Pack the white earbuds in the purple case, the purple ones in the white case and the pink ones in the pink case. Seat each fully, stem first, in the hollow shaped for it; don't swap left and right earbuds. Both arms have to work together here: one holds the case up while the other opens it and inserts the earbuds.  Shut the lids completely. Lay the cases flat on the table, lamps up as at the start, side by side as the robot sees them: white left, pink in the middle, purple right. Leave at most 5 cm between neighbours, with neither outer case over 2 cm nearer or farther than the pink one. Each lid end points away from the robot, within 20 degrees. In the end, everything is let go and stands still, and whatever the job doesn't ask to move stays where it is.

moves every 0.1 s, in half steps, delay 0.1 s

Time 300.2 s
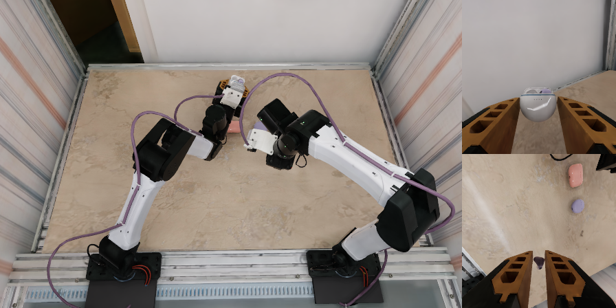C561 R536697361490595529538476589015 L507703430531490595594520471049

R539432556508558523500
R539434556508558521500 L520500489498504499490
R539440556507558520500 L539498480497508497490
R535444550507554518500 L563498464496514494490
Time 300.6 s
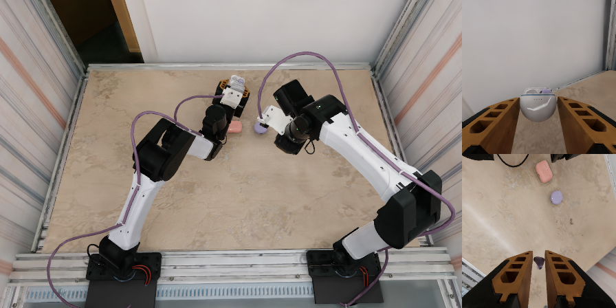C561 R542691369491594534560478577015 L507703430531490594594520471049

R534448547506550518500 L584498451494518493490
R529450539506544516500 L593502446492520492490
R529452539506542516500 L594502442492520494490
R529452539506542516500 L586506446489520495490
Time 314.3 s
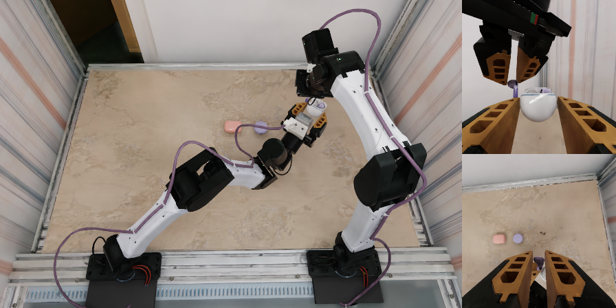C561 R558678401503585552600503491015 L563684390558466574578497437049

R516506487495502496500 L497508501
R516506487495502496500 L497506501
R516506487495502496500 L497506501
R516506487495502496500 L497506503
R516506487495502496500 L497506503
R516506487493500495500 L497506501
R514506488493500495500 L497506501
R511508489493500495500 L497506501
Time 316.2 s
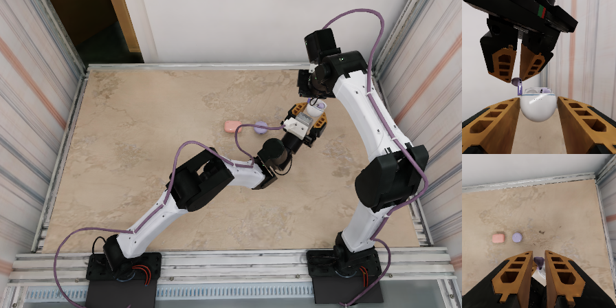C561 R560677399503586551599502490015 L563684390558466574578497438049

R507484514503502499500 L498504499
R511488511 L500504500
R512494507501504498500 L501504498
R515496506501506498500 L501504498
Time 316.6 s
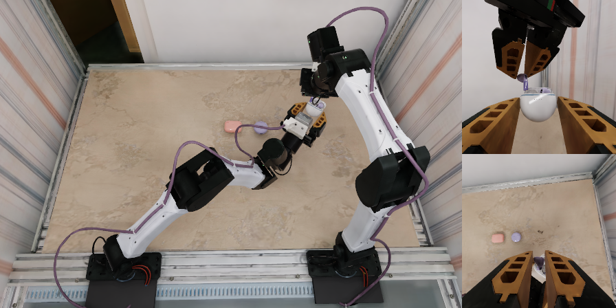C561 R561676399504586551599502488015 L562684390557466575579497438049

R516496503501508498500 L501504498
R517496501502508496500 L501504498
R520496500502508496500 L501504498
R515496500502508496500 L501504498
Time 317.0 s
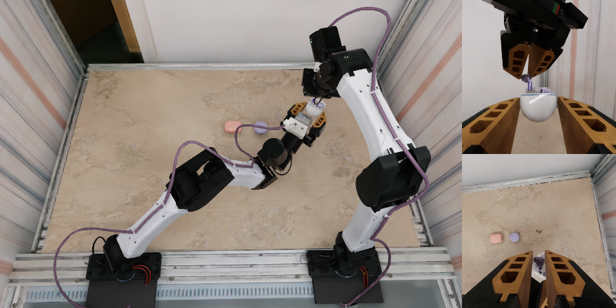C561 R563676399505586550599501487015 L562684390557467575579497438049

R513494501501508498500 L501504498
R510492502503506499500 L501504498
R507492503503506499500 L501504498
R507492503503506499500 L501504498
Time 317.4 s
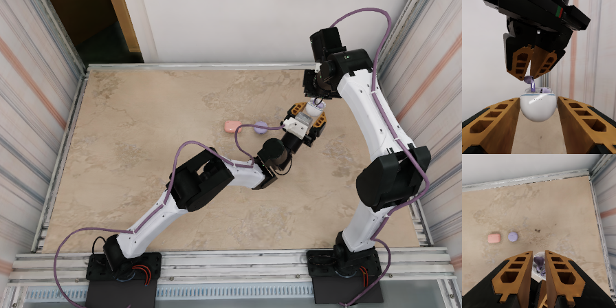C561 R564677398506587549599501486015 L562684390557467575579497438049

R507492505503506499500 L501504498
R507490505504504500500
R507490505505504498500
R507490505505504498500
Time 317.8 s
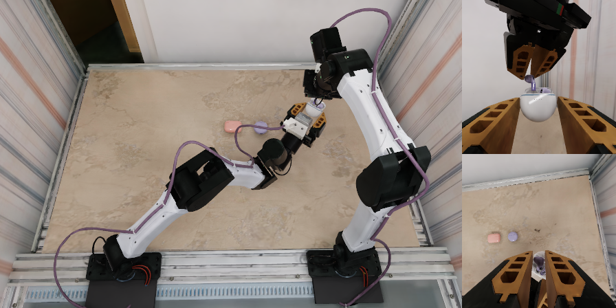C561 R564677398507587549599501486015 L562685390557467575579497438049

R507490505505504498500
R506490507504504500500
R506490507504504500500
R504490506504504500500
R504490506504504500500
R504490506
R504490506
R504490506
R504490506
R502490505
R502490505
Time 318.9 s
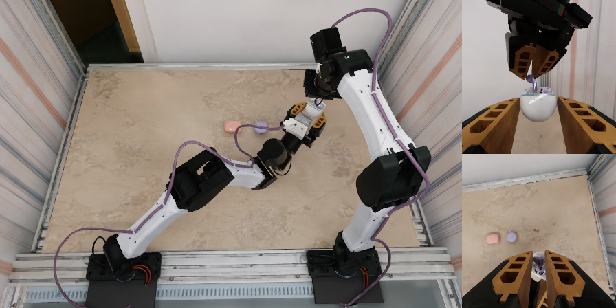C561 R564677398508587549599500484015 L562685390557467575579497438049

R500490504
R500490504
R500490504
R500492504
R500492504
R496496505500500504500
R494502504499498508500
R493506501497498507500
R487510499496496509500
R484512497496496509500
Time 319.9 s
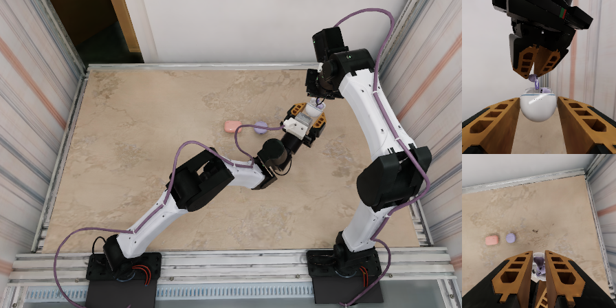C561 R566677398508587549599500483015 L562685390557467575579497438049

R482512497496496509500
R484514497497496507500
R482516497497496507500
R483518495497494507500
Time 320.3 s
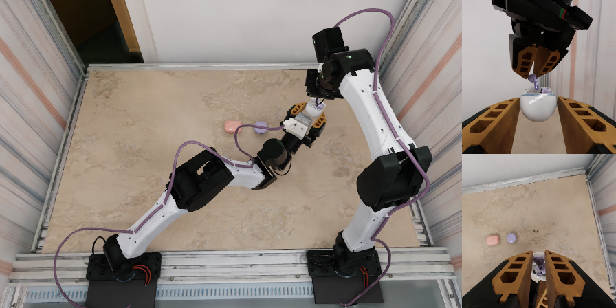C561 R565677398508587549598501483015 L562685390557467575579497438049

R482516497497494507500
R481512498499494508500
R482508501499494508500
R482508501499494506500
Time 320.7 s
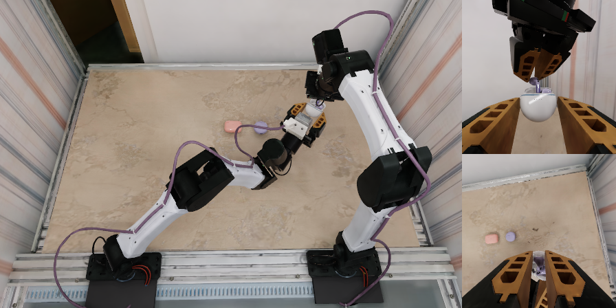C561 R566678397508587548598501483015 L562685390557467575579497438049

R481508503499494506500
R482508501499496506500
R482508501499494506500
R482508501499494506500
R482508501499494506500
R482508501499494506500
R482508501499494506500
R483506504499496506500
R489504504500496504500
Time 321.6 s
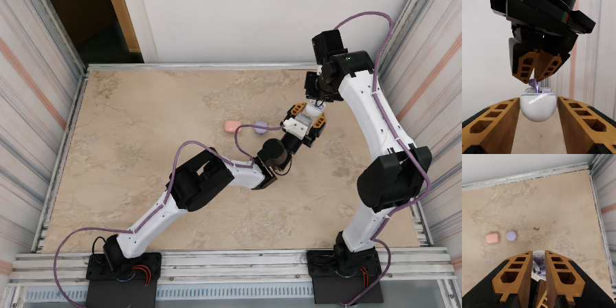C561 R565679397506588547599502483015 L562685390557467575579497438049

R492502503
R495502502
R495502502
R497502503
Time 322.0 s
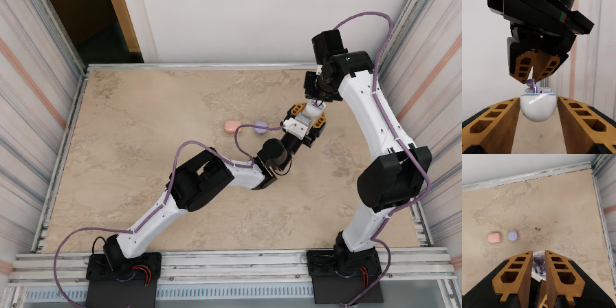C561 R564679397505588548599503484015 L562685390557467575579497438049

R497504503
R497502503
R495502502
R495502502
R497502503
R497504501
R497504501
R497504503
R497502501
R496502500
R496502498501498498500
R495500496502500496500
R498500495
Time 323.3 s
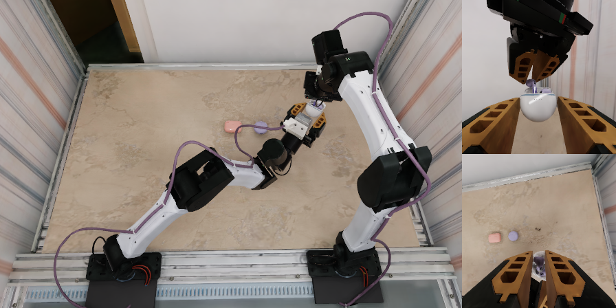C561 R564679397505588548599504484015 L562685390557467575579497438049

R498500495
R499502493
R501502494
R501500494
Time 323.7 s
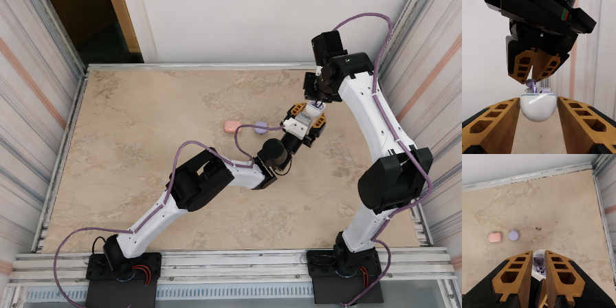C561 R563679396504588548599504484015 L562685390557467575579497438049

R502500496
R502502496
R502502494
R502502494
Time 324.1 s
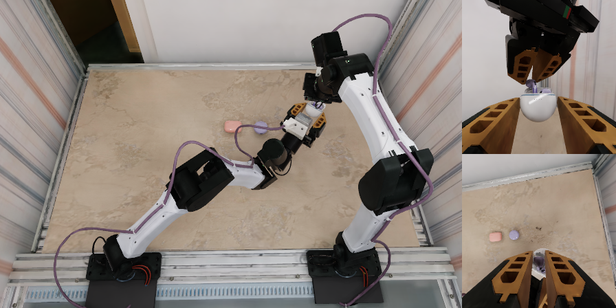C561 R563679396504587549599504484015 L562685390557467575579497438049

R502502494
R502502494
R502504494
R503504493
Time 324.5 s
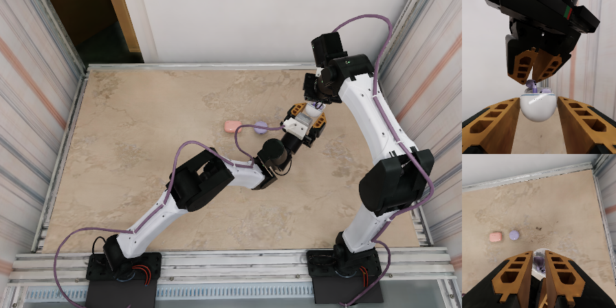C561 R563679396504587549599504484015 L562685390557467575579497438049

R501504492
R501504492
R501506494
R501506494
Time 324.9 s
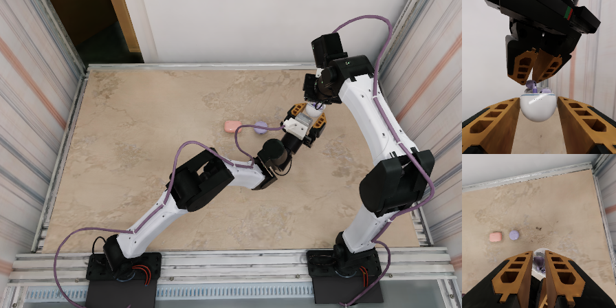C561 R563679396504587549599504484015 L562685390558467575579497438049

R501506494
R501506494
R501506494
R500506496
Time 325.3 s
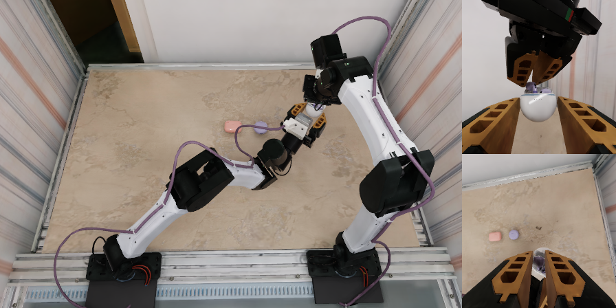C561 R563680395504587549599504484015 L562685390558467575579497438049

R500506496
R500508496
R499508497
R501508498
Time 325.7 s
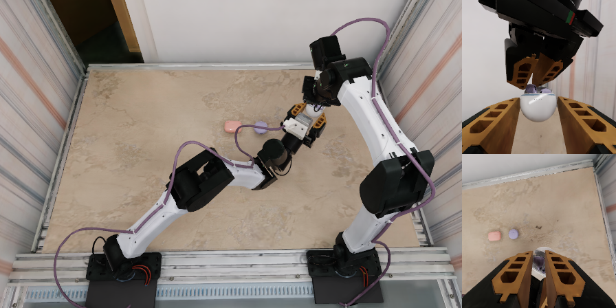C561 R563681395504587548599504484015 L562685390558467575579497438049

R500506500
R500508500
R500510500
R500510500
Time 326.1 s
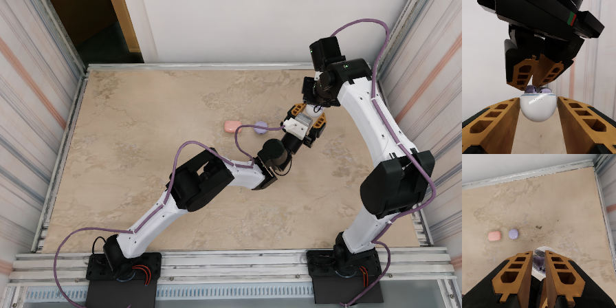C561 R563681395504587549599504484015 L562685390558467575579497438049

R500510500
R500508500
R500508500
R500508500
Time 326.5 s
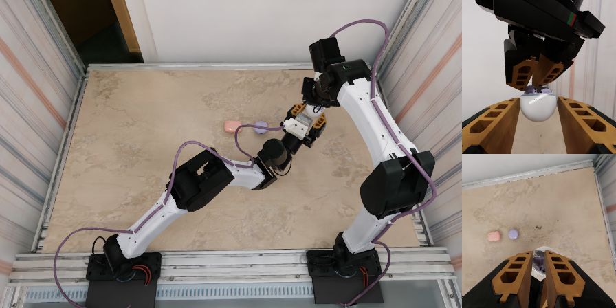C561 R563681395504587549599504484015 L563685390558467575579497438049

R500508500
R500508500
R501508498
R501508498
R501506498
R501506498
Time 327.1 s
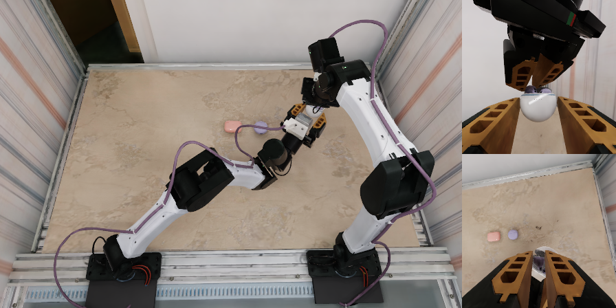C561 R563681395505587549599503484015 L563685390558468575579497438049

R501506498
R501506498
R501506498
R501506498
R501506498
R501506498
R501506498
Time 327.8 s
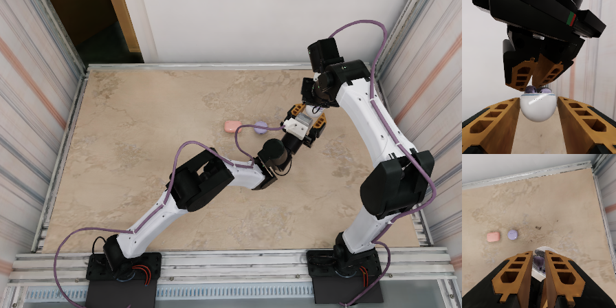C561 R563681395506587549599503484015 L562685390558468575579497438049

R501504498
R501504498
R501504498
R501504498
R501504498
R501504498
R501504498
R501504498498500499514
R501504498498500499505
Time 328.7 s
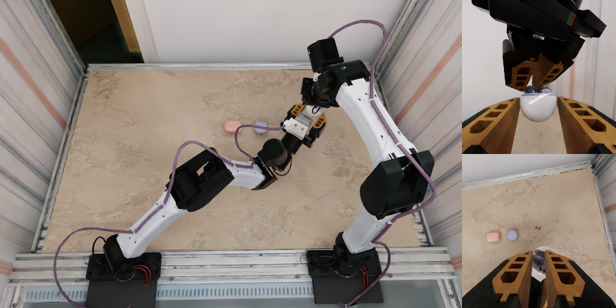C561 R562681395506587549599503484019 L563685390558468575579497438049

R503504499
R504504500
R506504501
R504504500
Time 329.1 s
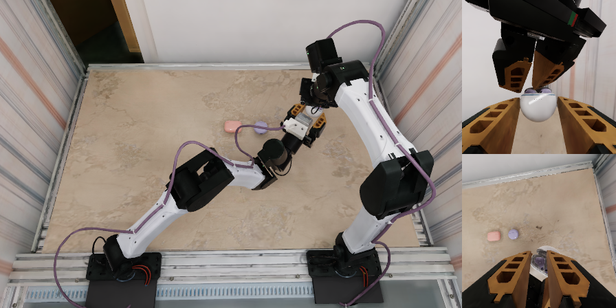C561 R562681395505587549599503485020 L562685390557467575579497439049

R504504500
R504504500
R504504500
R504504500
R503504499
R503504499
R503504499
R503504499
R503498497
R502490494
R503484493
R505476493
R506462496
R507450503
R509448508 L504508502
R511454509 L503510503
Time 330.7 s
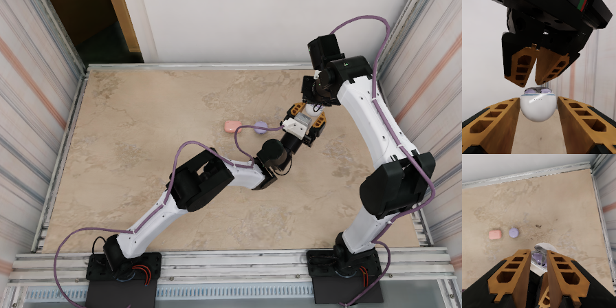C561 R562676394506587549599503484020 L562684390557465575579496438049

R513460506 L503510503
R511460505 L503510503
R507470503 L503510503
R504482502 L504510502
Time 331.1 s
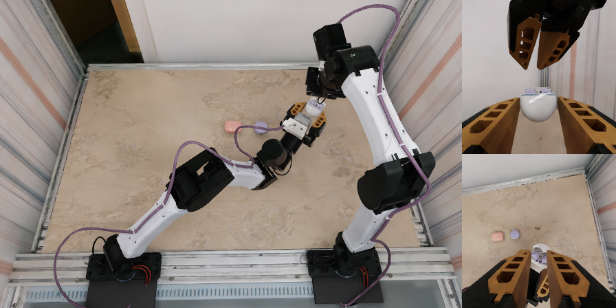C561 R564671394506587549598503482020 L562684390557465575579496438049

R501492503 L503510503
R500494504 L503510503
R499492508 L503510503
R499490508 L504510502
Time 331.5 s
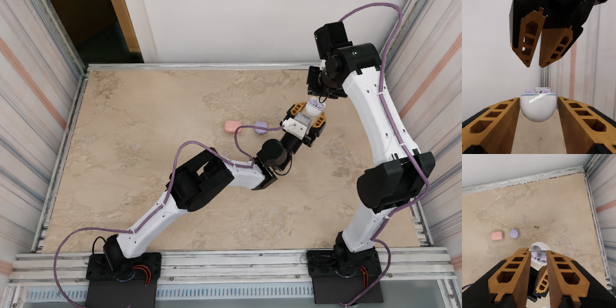C561 R564671394507588548598502482020 L562684390557465575579496438049

R499490508 L504510502
R499490508 L503510503
R499490508 L503510503
R499490508 L504510502
R499490508 L504510502
R499492506 L503510503
R498496504 L503510503
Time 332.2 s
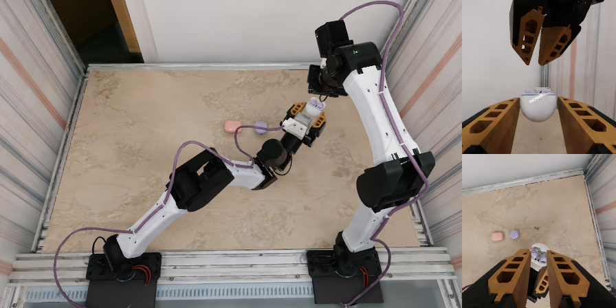C561 R565670394507587549598502483020 L562684390557465575579496438049

R497498503 L504510502
R495500502 L504510502
R495500502 L503510503
R496498500 L503510503
R496498500 L504510502
R496498500 L504510502
R496498500 L503510503
R496498500 L503510503
R496498500 L503510503
R496498500 L503510503
R497498501 L504510502
L504510502
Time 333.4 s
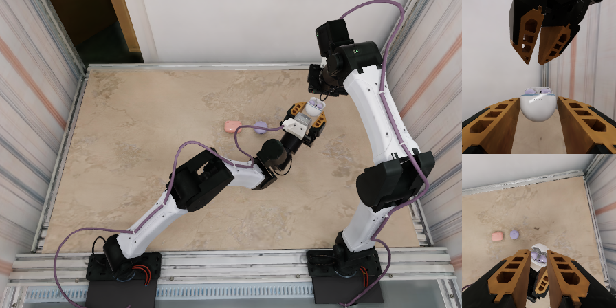C561 R565669395507587549599502484020 L562684390557465575579496438049

L504508502
L504508502
L502506501
L502506501
L502506501
R502506501497508503500 L502506501
R504510500494516504500 L502506501
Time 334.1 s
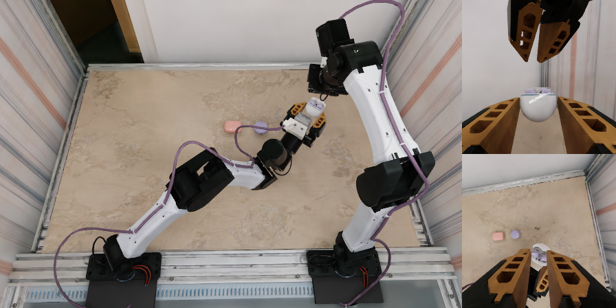C561 R564669395506587549599502484020 L562684390557466575579497438049

R508518497491528505490 L502506501
R512522492489540506490 L502506501
R517524490489550504491 L502504501
R522522490490556502500
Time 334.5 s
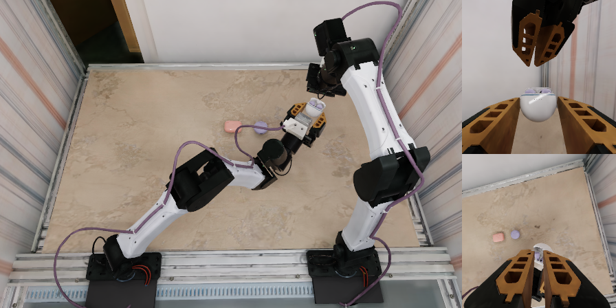C561 R565672395508590543596505472006 L562685390557467575579497438049

R523522486490558498495
R526520485491558496500
R524518484493552495500
R522516483494546493500
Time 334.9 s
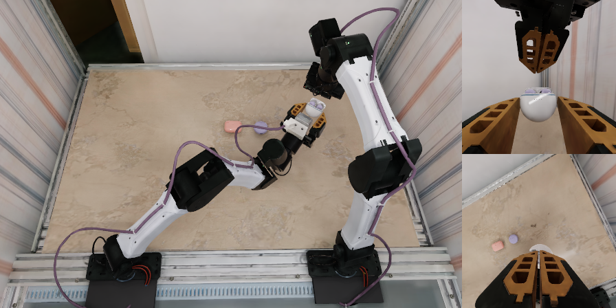C561 R567675395515592537587505452000 L562685390557467575579497439049

R516512483497534492500
R511510485499524493500
R506508485499516493500
R506510485499512493500
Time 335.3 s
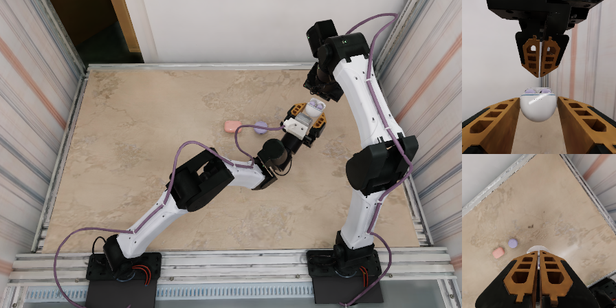C561 R568676394519592534580506440000 L562685390557467575579497439049

R506512485498508490500
R504514485498508490500
R504510485499506491500
R506508485499506491500
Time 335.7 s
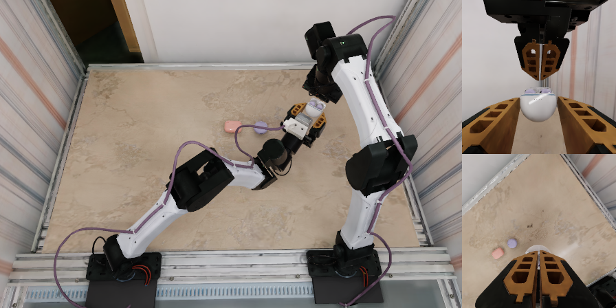C561 R567678393520593531579504439000 L562685390557467575579497439049

R506504485501506492500
R505500489503506493500
R505498489503506493500
R504496491505506493500
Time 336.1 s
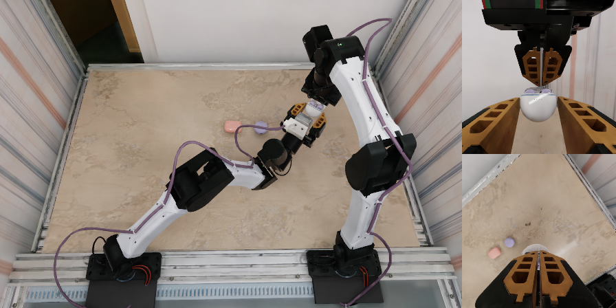C561 R567680392520593529579502438000 L562685390557467575579497439049

R506496492505506493500
R507496490506506492500
R506494492508506492500
R503492493508504492500
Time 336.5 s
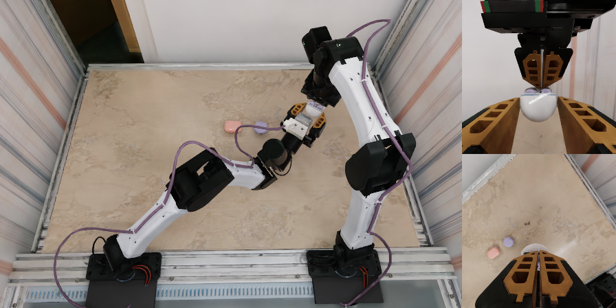C561 R567681391521594528579501438000 L562685390557467575579497439049

R503490493509504495500
R503488493509504495500 L498496499
R503488493509506495500 L498496499
R504488491509506495500 L498494499
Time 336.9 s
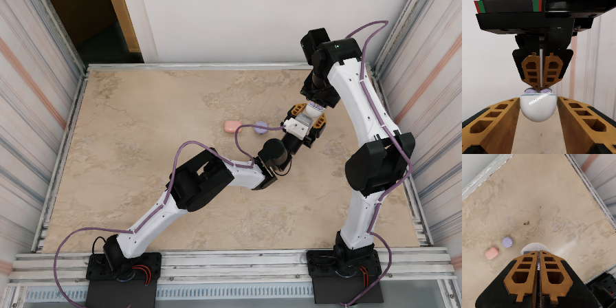C561 R567682391521594528579500438000 L563686390558468575579498439049

R504490491509506495500 L498494499
R502490490509504495500 L498494499
R502488490509504495500 L498492499
R502488490509504495500 L496492498
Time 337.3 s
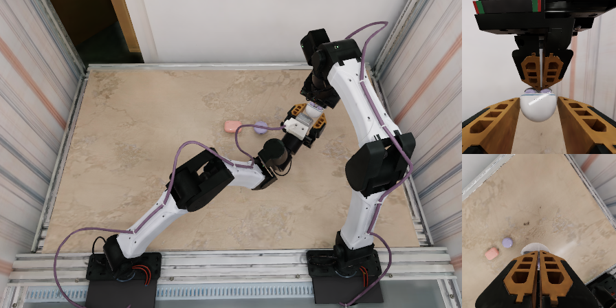C561 R567682392522594528578500438000 L563686390558469575579498439049

R502488490509504495500 L496492498
R502488490509504495500 L496492498
R502488490506504496500 L496492498
R502488490506504496500 L496492498
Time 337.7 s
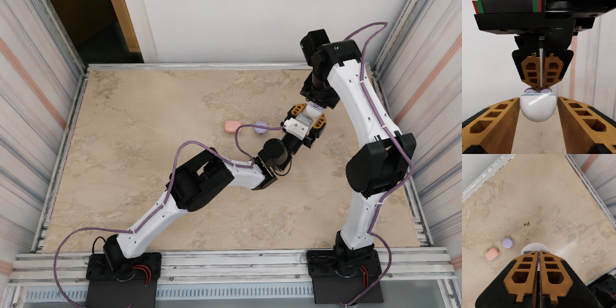C561 R567682392522593529579501438000 L563686390558469575579498439049

R502488490506504496500 L496492498
R502488490506504496500 L498492499
R502488490506504496500 L498492499
R502488490506504496500 L498492499
R502488490506504496500 L498492499
R503490493505504498500 L498494499
R504494495
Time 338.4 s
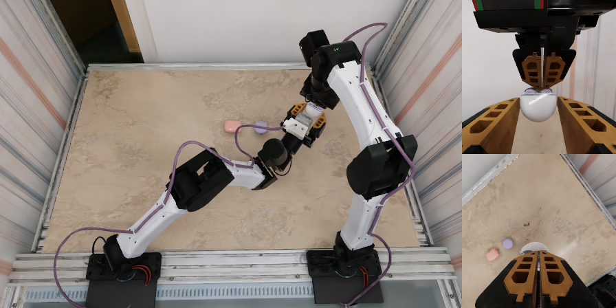C561 R567681391523592531578501437000 L562685390557467575579497439049

R503498497
R503500497
R503500497
R503500497
R503498497
R502498496
R502498496
R502498496
R502498496
R502498496
R502498496
R502498496
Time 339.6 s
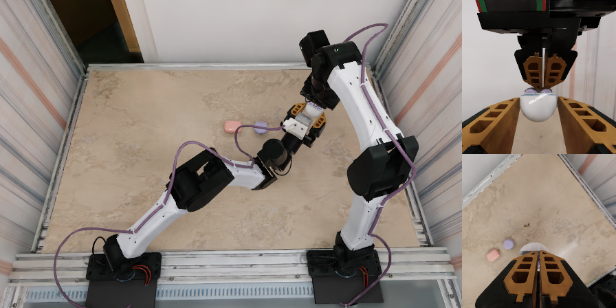C561 R567681391523592531577502436000 L562685390557467575579497439049

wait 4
R504494502
R505490504
R505486509
R506480511
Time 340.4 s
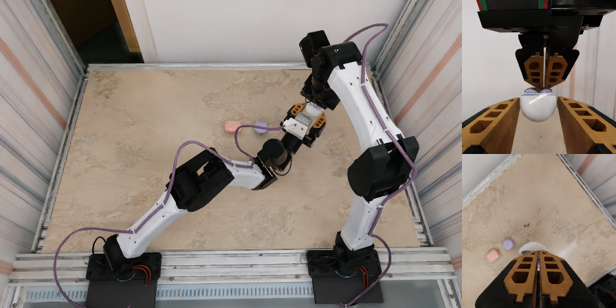C561 R567680390524592532577502436000 L562685390557467575579497439049

R509478510
R509482508
R506484507493498497500
R506484507493498497500
